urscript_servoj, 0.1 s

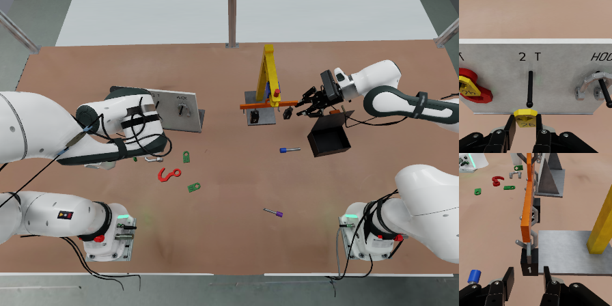R joints -77 79 78 -140 -45 143 -61, 448 -276 142, -7 79 -61, 100 8 -1, 41. L joints -6 -11 -38 -144 -143 203 109, 387 340 205, 54 -7 -84, -12 -99 0, 28. Camera -53 19 935, 36 1 -93, -1 -100 -1
servoj([-1.3430, 1.3785, 1.3696, -2.4392, -0.7894, 2.4988, -1.0678]) # right
rq_move(138) # right
servoj([-0.1071, -0.1952, -0.6678, -2.5169, -2.4922, 3.5373, 1.9096]) # left
rq_move(173) # left

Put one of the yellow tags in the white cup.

rq_move(137) # right
servoj([-0.1441, -0.2012, -0.6300, -2.5107, -2.5376, 3.5426, 1.9608]) # left
rq_move(255) # left
